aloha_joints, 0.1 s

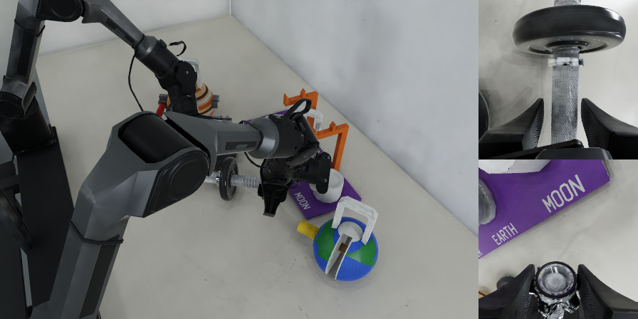R joints 15 123 -88 29 52 36, 417 -103 55, 6 39 -92, -60 -72 -35, 45. L joints -25 122 -66 -64 48 65, 302 5 35, -12 -68 -73, -59 -54 60, 40. Camera 126 -558 669, 31 64 -71, 89 -45 -1
[-0.433, 2.129, -1.155, -1.116, 0.837, 1.135, 0.41, 0.266, 2.155, -1.532, 0.505, 0.899, 0.633, 0.45]

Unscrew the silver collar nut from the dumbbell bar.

[-0.503, 2.058, -1.112, -1.024, 0.691, 1.047, 0.42, 0.266, 2.155, -1.532, 0.505, 0.899, 0.634, 0.00]
